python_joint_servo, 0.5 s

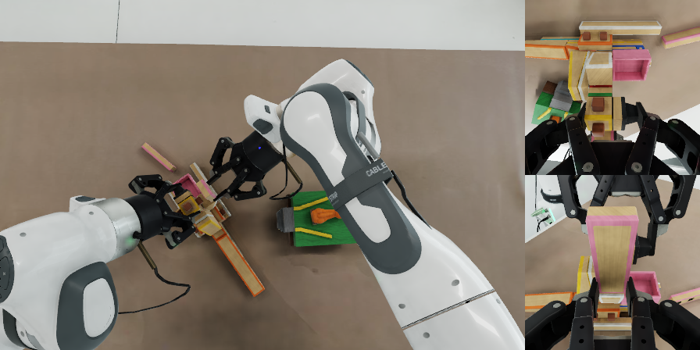R joints 32 36 -12 -77 65 91 -117, 523 82 189, -50 71 -49, 82 57 0, 31. L joints -5 -14 -23 -137 -39 146 -122, 501 139 188, 29 -41 -87, 82 57 0, 64. Camera 452 1 864, 15 -2 -99, 0 -100 2
right.servo_j([0.559, 0.633, -0.204, -1.344, 1.132, 1.586, -2.043])
right.gripper.move(0.031)
left.servo_j([-0.087, -0.245, -0.406, -2.389, -0.675, 2.549, -2.121])
left.gripper.move(0.064)

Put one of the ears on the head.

right.servo_j([0.570, 0.615, -0.208, -1.361, 1.117, 1.599, -2.036])
right.gripper.move(0.000)
left.gripper.move(0.024)
